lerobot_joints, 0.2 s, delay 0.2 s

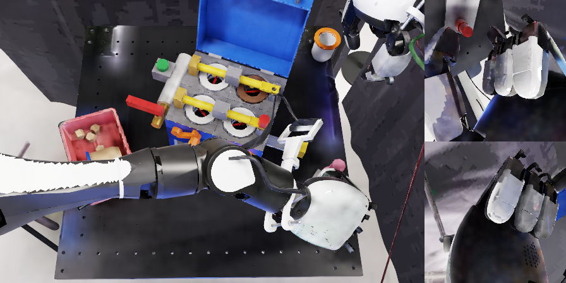R joints 10 -51 70 -4 -37 -67, 512 -232 200, -12 41 -91, -96 -28 0, 35, tips 32 101 72, 33 40 78, 25 75 6, 39 75 -6, 52 74 -22. L joints 16 -100 70 135 -31 -12, 330 -175 66, 17 -7 -98, -33 -94 1, 37, tips 22 -99 70, 21 -35 73, 23 -72 9, 39 -70 -3, 56 -67 -12. Camera 149 -8 721, 40 -1 -92, 0 -100 1
{"right_j1.pos": 10.5, "right_j2.pos": -50.6, "right_j3.pos": 70.2, "right_j4.pos": -3.5, "right_j5.pos": -36.9, "right_j6.pos": -67.4, "right_grip.pos": 37, "right_thumb_x.pos": 31.9, "right_thumb_y.pos": 100.5, "right_thumb_z.pos": 72.3, "right_index_x.pos": 33.1, "right_index_y.pos": 40.3, "right_index_z.pos": 77.8, "right_middle_x.pos": 24.6, "right_middle_y.pos": 74.7, "right_middle_z.pos": 6.2, "right_ring_x.pos": 39.4, "right_ring_y.pos": 75.0, "right_ring_z.pos": -6.0, "right_little_x.pos": 52.1, "right_little_y.pos": 74.1, "right_little_z.pos": -22.4, "left_j1.pos": 16.3, "left_j2.pos": -100.1, "left_j3.pos": 69.9, "left_j4.pos": 135.2, "left_j5.pos": -30.6, "left_j6.pos": -11.6, "left_grip.pos": 40, "left_thumb_x.pos": 22.4, "left_thumb_y.pos": -99.1, "left_thumb_z.pos": 69.9, "left_index_x.pos": 21.5, "left_index_y.pos": -35.1, "left_index_z.pos": 72.6, "left_middle_x.pos": 22.7, "left_middle_y.pos": -72.2, "left_middle_z.pos": 8.8, "left_ring_x.pos": 39.1, "left_ring_y.pos": -70.4, "left_ring_z.pos": -3.3, "left_little_x.pos": 55.8, "left_little_y.pos": -67.0, "left_little_z.pos": -12.1}

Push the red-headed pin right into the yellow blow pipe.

{"right_j1.pos": 10.5, "right_j2.pos": -50.6, "right_j3.pos": 70.2, "right_j4.pos": -3.5, "right_j5.pos": -36.9, "right_j6.pos": -67.5, "right_grip.pos": 43, "right_thumb_x.pos": 32.0, "right_thumb_y.pos": 99.9, "right_thumb_z.pos": 72.1, "right_index_x.pos": 33.2, "right_index_y.pos": 40.7, "right_index_z.pos": 77.7, "right_middle_x.pos": 24.6, "right_middle_y.pos": 74.7, "right_middle_z.pos": 6.2, "right_ring_x.pos": 39.4, "right_ring_y.pos": 75.0, "right_ring_z.pos": -6.0, "right_little_x.pos": 52.2, "right_little_y.pos": 74.1, "right_little_z.pos": -22.4, "left_j1.pos": 19.3, "left_j2.pos": -101.1, "left_j3.pos": 71.4, "left_j4.pos": 132.9, "left_j5.pos": -29.3, "left_j6.pos": -7.8, "left_grip.pos": 37, "left_thumb_x.pos": 22.3, "left_thumb_y.pos": -99.4, "left_thumb_z.pos": 70.0, "left_index_x.pos": 21.4, "left_index_y.pos": -34.9, "left_index_z.pos": 72.6, "left_middle_x.pos": 22.7, "left_middle_y.pos": -72.1, "left_middle_z.pos": 8.8, "left_ring_x.pos": 39.1, "left_ring_y.pos": -70.4, "left_ring_z.pos": -3.3, "left_little_x.pos": 55.8, "left_little_y.pos": -67.0, "left_little_z.pos": -12.1}
